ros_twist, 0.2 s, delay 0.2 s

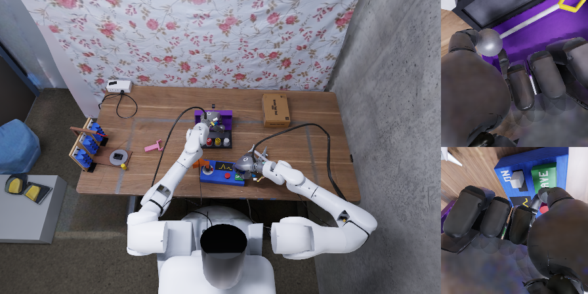R 384 -104 79, 0 -1 -100, -85 -52 0, 0, tips -48 -160 222, -50 -164 224, -21 -142 134, -1 -145 130, 17 -145 120. L 657 -13 91, 2 -18 -98, 99 17 -1, 35, tips -78 145 216, -79 193 217, -35 150 115, -16 152 116, 7 158 113. Camera -142 16 1306, 49 -2 -87, 0 -100 2

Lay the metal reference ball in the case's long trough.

right_twist: {linear: {x: 0.000, y: 0.000, z: 0.000}, angular: {x: 0.00, y: 0.00, z: 0.00}}
right_gripper: {position: 0.000}
right_thumb: {thumb_x: 0.000, thumb_y: 0.000, thumb_z: 0.000}
right_index: {index_x: 0.000, index_y: 0.000, index_z: 0.000}
right_middle: {middle_x: 0.000, middle_y: 0.000, middle_z: 0.000}
right_ring: {ring_x: 0.000, ring_y: 0.000, ring_z: 0.000}
right_little: {little_x: 0.000, little_y: 0.000, little_z: 0.000}
left_twist: {linear: {x: 0.003, y: 0.004, z: -0.046}, angular: {x: 0.00, y: 0.01, z: -0.01}}
left_gripper: {position: 0.000}
left_thumb: {thumb_x: 0.000, thumb_y: 0.000, thumb_z: 0.000}
left_index: {index_x: 0.000, index_y: 0.000, index_z: 0.000}
left_middle: {middle_x: 0.000, middle_y: 0.000, middle_z: 0.000}
left_ring: {ring_x: 0.000, ring_y: 0.000, ring_z: 0.000}
left_little: {little_x: 0.000, little_y: 0.000, little_z: 0.000}
